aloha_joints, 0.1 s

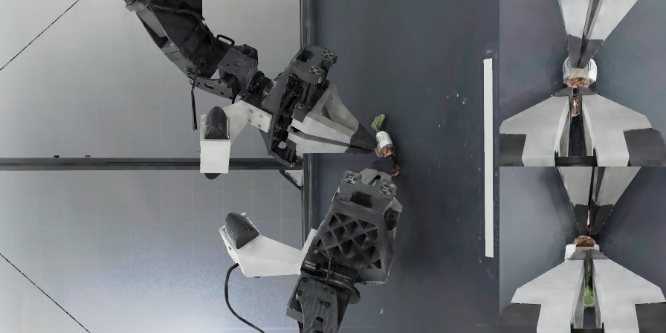R joints -37 30 12 -129 -48 73, 164 -19 27, -37 48 -80, 81 59 -2, 0. L joints 11 27 40 -24 -37 -6, 138 16 15, 41 -75 -52, -77 -59 25, 4. Camera -300 1 232, 99 1 -17, -17 1 -99
[0.192, 0.473, 0.693, -0.420, -0.653, -0.106, 0.06, -0.642, 0.528, 0.214, -2.255, -0.831, 1.281, 0.00]

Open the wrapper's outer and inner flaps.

[0.191, 0.474, 0.693, -0.420, -0.654, -0.106, 0.00, -0.641, 0.528, 0.220, -2.252, -0.829, 1.279, 0.32]
